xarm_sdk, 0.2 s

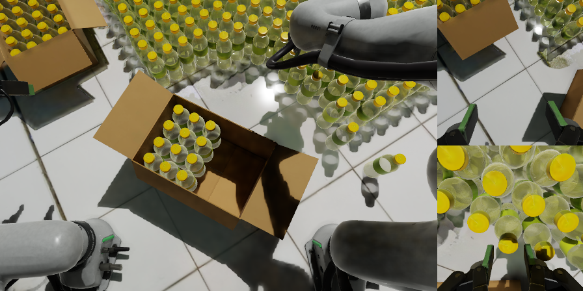R 548 -275 193, -1 0 -100, -44 -90 1, 45. L 343 445 370, 44 -2 -90, 3 -100 4, 90. Camera 57 -47 925, 28 3 -96, 2 -100 -3
right.set_servo_cartesian([547.9, -274.7, 193.3, 179.7, 0.3, -26.4])
right.set_gripper_position(424)
left.set_servo_cartesian([343.2, 445.4, 370.0, 177.6, -26.0, 3.0])
left.set_gripper_position(845)

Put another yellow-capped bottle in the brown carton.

right.set_servo_cartesian([545.9, -273.8, 171.3, 179.7, 0.6, -26.5])
right.set_gripper_position(425)
